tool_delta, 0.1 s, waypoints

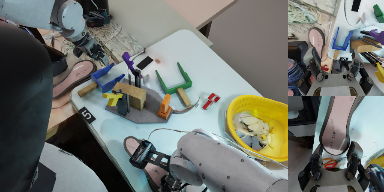R 70 866 278, -17 98 12, 53 -2 85, 78. L -162 835 681, 26 96 11, 81 -16 -57, 102. Camera 986, 0 84 54, 100 0 0

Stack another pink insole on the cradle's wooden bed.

R538506425498509501459 L492420548518482500501
